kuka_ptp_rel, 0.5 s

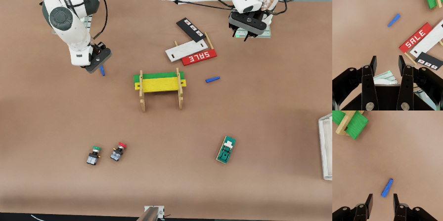R joints 33 -4 0 -142 7 130 -18, 346 -280 158, -18 2 -98, 70 -70 -14, 39. L joints -29 -34 -1 -151 -2 117 -5, 304 332 292, 0 0 -100, -44 -90 0, 46. Camera 891 38 1033, -34 -1 -94, -1 100 0

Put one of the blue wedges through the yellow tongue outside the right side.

R: PTP_REL {A1 0.52, A2 5.25, A3 -0.22, A4 -0.49, A5 -1.00, A6 0.51, A7 12.64}
R: GRIP(38.6)
L: PTP_REL {A1 0.00, A2 0.47, A3 0.01, A4 0.21, A5 0.02, A6 0.02, A7 0.07}
L: GRIP(46.1)
